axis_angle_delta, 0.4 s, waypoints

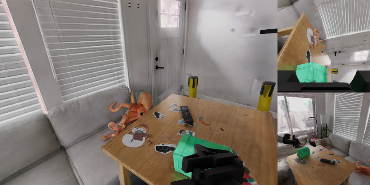R 438 291 112, 91 -35 -21, 10 -31 95, 41. Camera 355 521 358, 71 -61 -36, -67 -74 -8

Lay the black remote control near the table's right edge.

position: 0.9 -3.5 6.0; rotation: 0.98 0.12 -0.18 17.9; gripper: 4.2
